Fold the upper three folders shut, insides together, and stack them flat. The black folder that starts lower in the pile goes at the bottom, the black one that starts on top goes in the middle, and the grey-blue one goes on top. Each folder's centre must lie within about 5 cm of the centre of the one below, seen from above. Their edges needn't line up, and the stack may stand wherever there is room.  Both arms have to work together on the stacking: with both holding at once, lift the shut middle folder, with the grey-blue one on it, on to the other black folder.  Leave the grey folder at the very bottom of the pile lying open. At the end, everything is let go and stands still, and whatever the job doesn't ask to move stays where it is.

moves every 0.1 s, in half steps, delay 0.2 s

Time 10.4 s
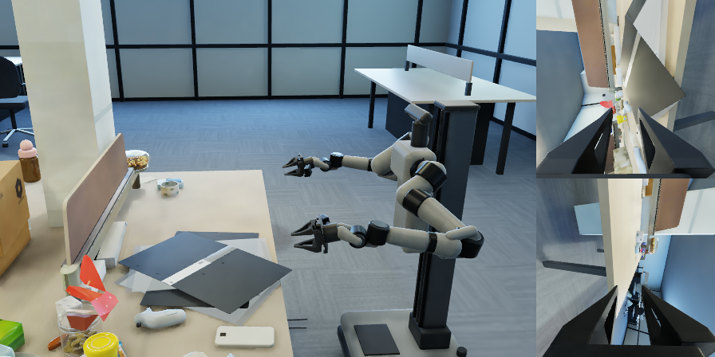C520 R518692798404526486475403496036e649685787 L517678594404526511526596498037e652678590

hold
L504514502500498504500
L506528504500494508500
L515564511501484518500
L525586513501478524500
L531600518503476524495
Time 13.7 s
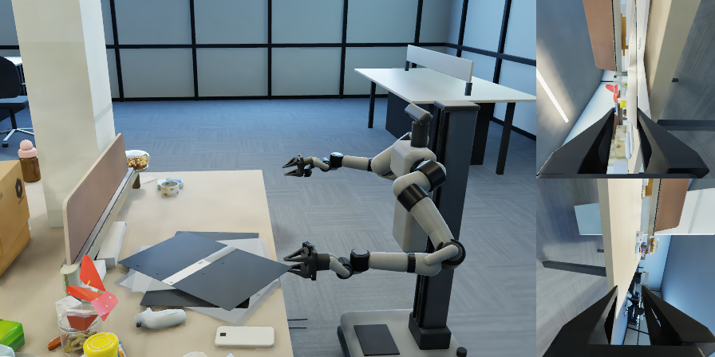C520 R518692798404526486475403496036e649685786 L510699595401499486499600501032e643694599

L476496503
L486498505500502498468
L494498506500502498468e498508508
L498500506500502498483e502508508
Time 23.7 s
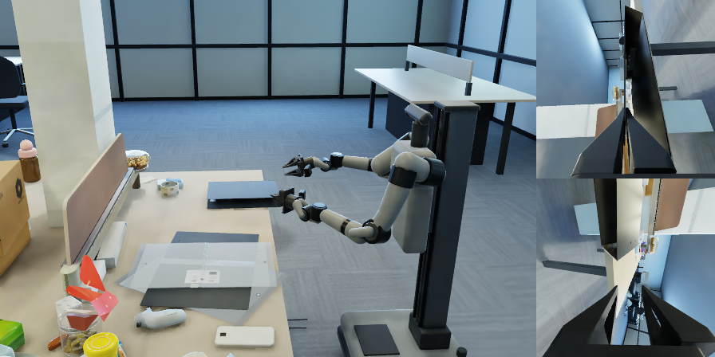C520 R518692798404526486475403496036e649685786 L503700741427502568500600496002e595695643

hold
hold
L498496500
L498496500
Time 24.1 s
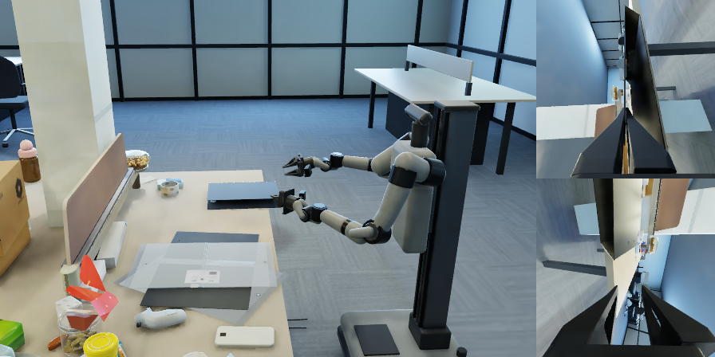C520 R518692798404526486475403496036e649685786 L503701741427503568500600495002e595695643

L498496500
L500496502
L500496502
L500496502
L500496502500498496514
L498498500498498494506
L498498500495498490511
L498498502493500484506
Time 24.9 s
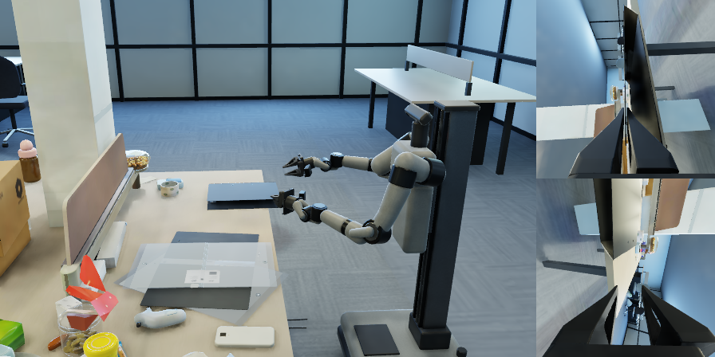C520 R518692798404526486475403496036e649685786 L503701741427505568502600494009e595695643

L498496502491500479516
L496494500489500479511
L496496502481498475511
L498498502475498473506
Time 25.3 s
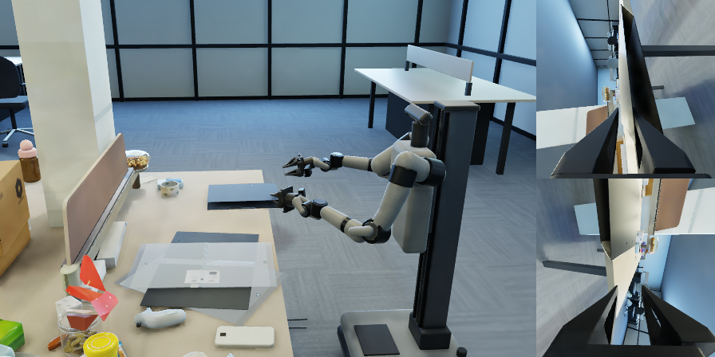C520 R518692798404526486475403496036e649685786 L502702742428519567515598487025e593693642

L502492502474500471508
L504492498474500471506
L517492487485500483500
L529492480496502494500
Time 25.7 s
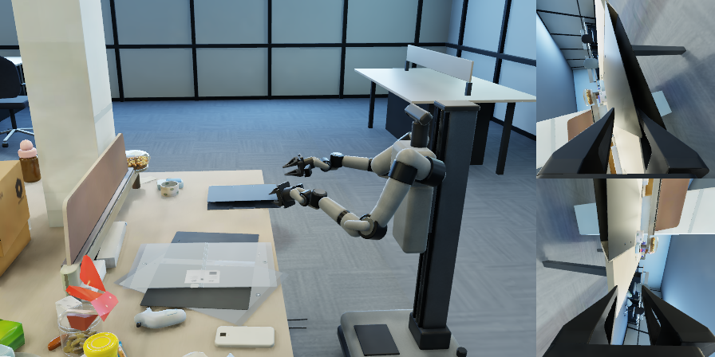C520 R518692798404526486475403496036e649685786 L502703741435547559535588468035e590689640

L544492464500498496500
L547492448500490496500
L553470443502480500495
L550454433504470504495
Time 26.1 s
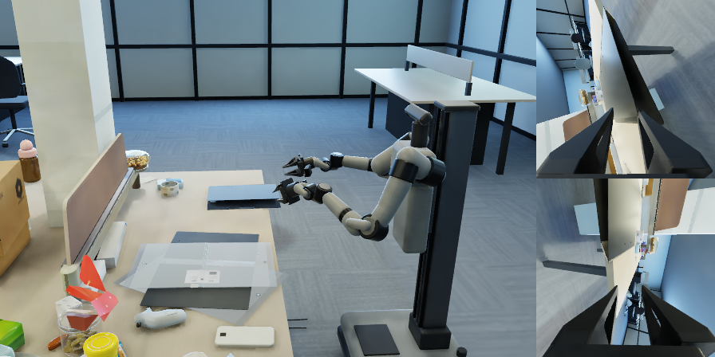C520 R518692798404526486475403496036e649685786 L510698735434548558537588469035e592688634

L524470419502470498494
L495496406499472490500
L472514390497472486495
L470514392499474488500
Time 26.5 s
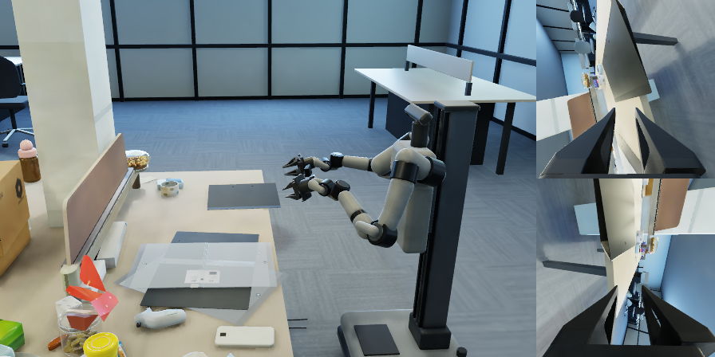C520 R518692798404526486475403496036e649685786 L514692720425548544543588477027e597689625

L472518394499474486495
L475522399499474484500e508480460
L473518398499474486495e506478462
L469514396497476488500
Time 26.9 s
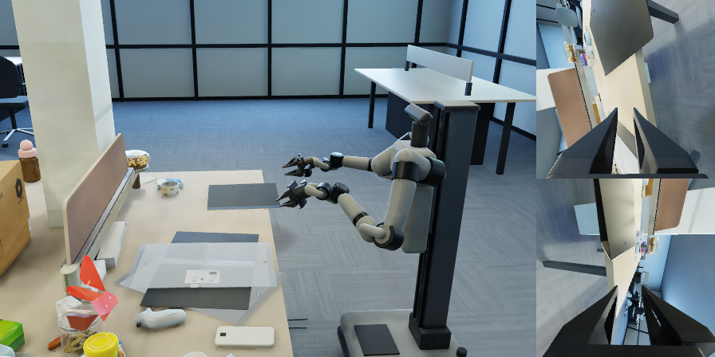C520 R518692798404526486475403496036e649685786 L508695698422555529553584486021e599687617

L470510394499476488495
L473514398499474486500
L473514398499474486495
L471518400501476486500
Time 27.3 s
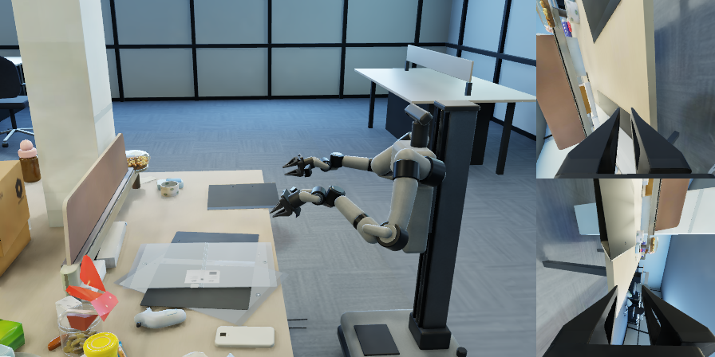C520 R518692798404526486475403496036e649685786 L500696677422561514560579494014e601684611

L470518394499474486500
L473520396499474486500
L473518398501474486500
L469512396501474486500
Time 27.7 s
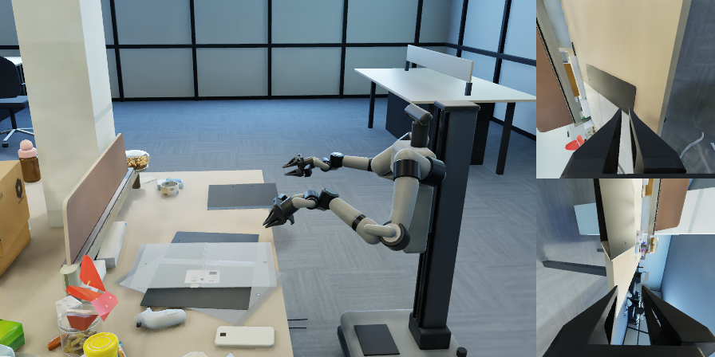C520 R518693798404526486475403496036e649685786 L494700656426567500567574505011e601681608

L471510402499476488495e487474489
L475510407499476488495
L482504433500482492494
L488500457502488494500
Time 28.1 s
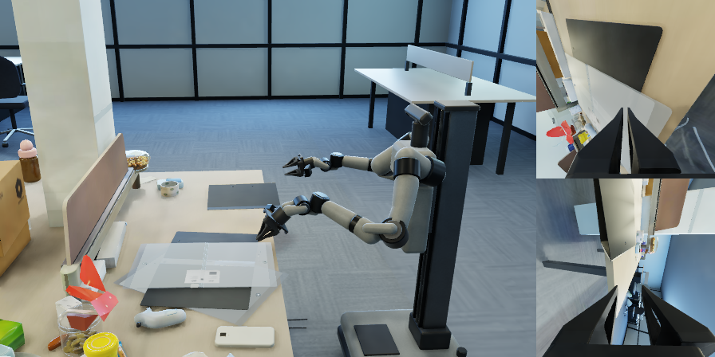C520 R518693798404526486475403496036e649685786 L488703636433573486571568515001e599678607

L497502490
L500504500
L502502506
L502500504
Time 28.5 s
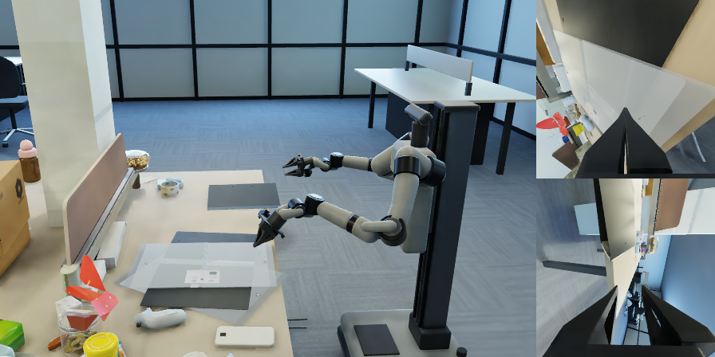C520 R518693798404526486475403496036e649685786 L486703629435574482572567519000e598676606

L502500504
L502500506
hold
hold
hold
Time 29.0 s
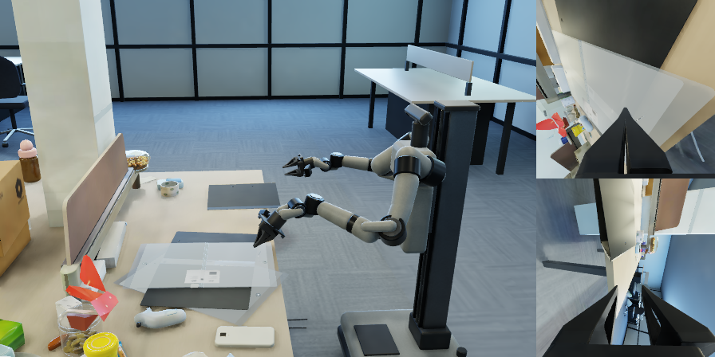C520 R518693798404526486475403496036e649685786 L486703630436575483572567519000e598676606

hold
L500506502
L502512502
L504524504
L504534504
L504536502
L502528500
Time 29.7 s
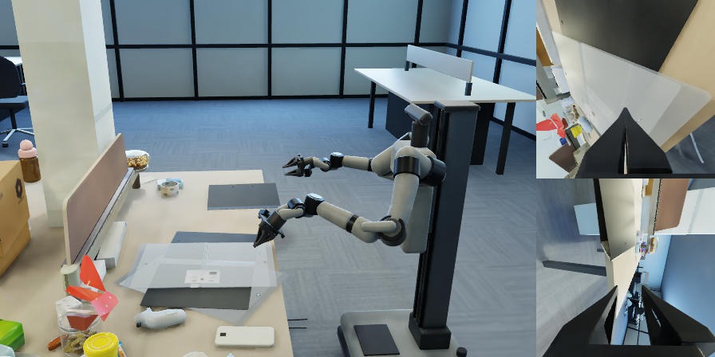C520 R518693798404526486475403496036e649685786 L486705631436575483572566520000e598677607

L500516500
L502518498
L502518498
L504518498
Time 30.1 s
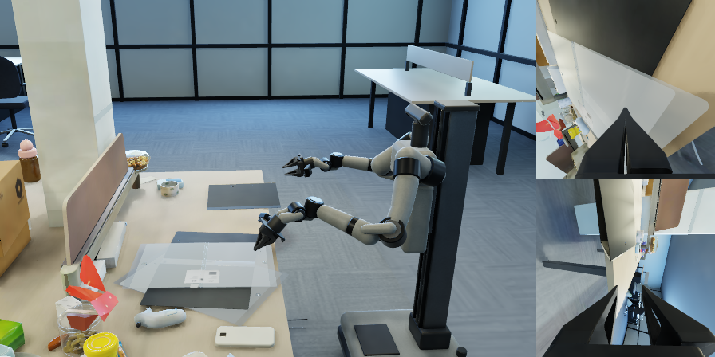C520 R518693798404526486475403496036e649685786 L486707631435574483572567521000e599678608

L504518498
L504518498
L504518498
L504516498
L504514498
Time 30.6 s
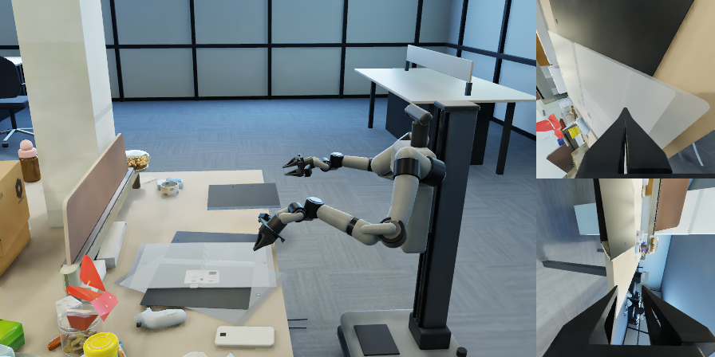C520 R518693798404526486475403496036e649685786 L486707631435574483571567520000e599679608

L504514498
L504512498
L504512498
L504512498
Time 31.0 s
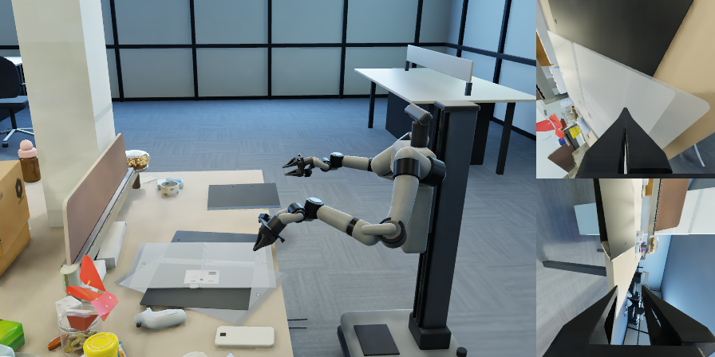C520 R518693798404526486475403496036e649685786 L486707631434574483571568520000e599679607

L504512498
L504512500
L504512500
L504512498
L504512498
L508512498
L514510499
L528510503
L542512504
L552514503
L554512501
L552512499
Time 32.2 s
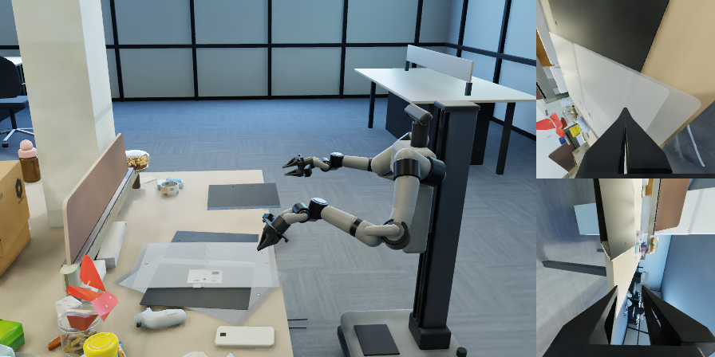C520 R518693798404526486475403496036e649685786 L492707632434573483570568520000e603679605

L550512501
L540512500
L530512500
L520500499500500500500
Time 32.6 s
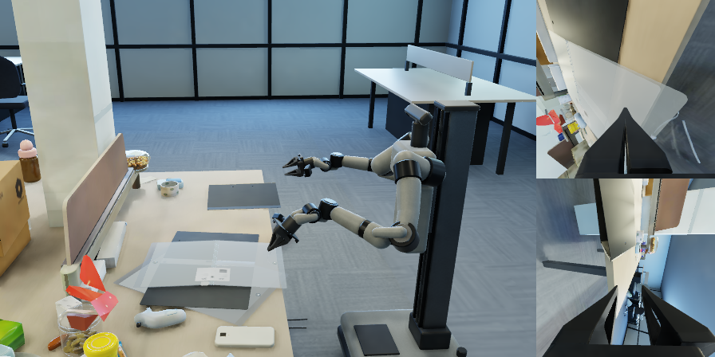C520 R518693798404526486475403496036e649685786 L500708632434573483570568520000e607679601

L514490501500500502500
L516472509497498512514
L519456517493496522506
L528456538490490532509
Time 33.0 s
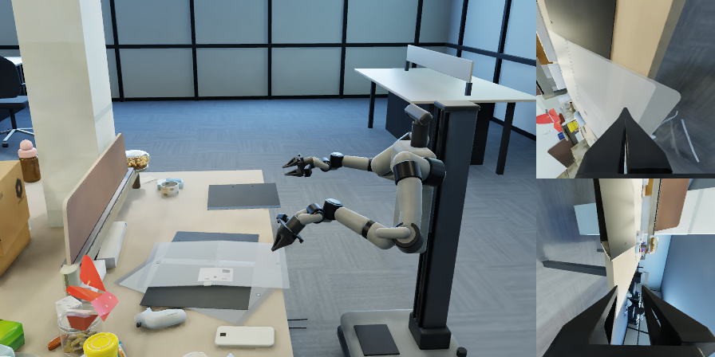C520 R518693798404526486475403496036e649685786 L503708632433572482569569520002e609679600

L533458548488486537500
L535458562488486539513
L527446558488484543509
L525448555488486543513
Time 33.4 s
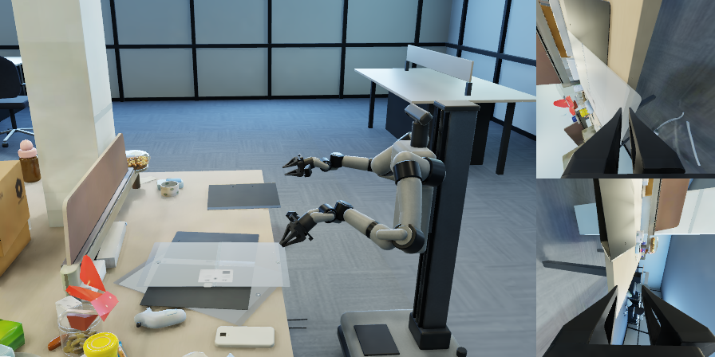C520 R518693798404526486475403496036e649685786 L513705641422556470553583518014e609682604

L525450555488486541509
L529484548490480536517e595668633
L532512542490476530513e635658674
L529526522491470528519e626616681
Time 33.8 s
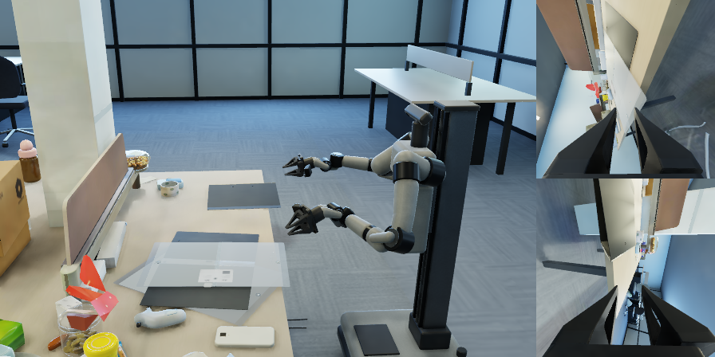C520 R518693798404526486475403496036e649685786 L517697650414529457527596511032e611693619

R502494502 L523532513491470522513e574554652
R500494502 L508512504493478516511
L498486496495484514506
L497476490499490512500
